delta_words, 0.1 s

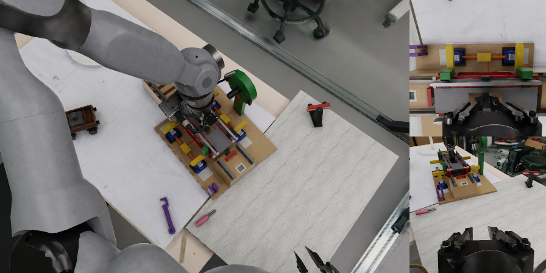R 227 900 71, -28 57 77, 94 0 34, 27. L -1 927 406, 6 100 4, -63 1 77, 12. Camera 1016, 0 93 37, 100 0 0

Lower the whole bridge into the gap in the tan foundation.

R right 0 tipaway 0 close 1 L right 2 down 4 away 2 tipaway 0 close 12
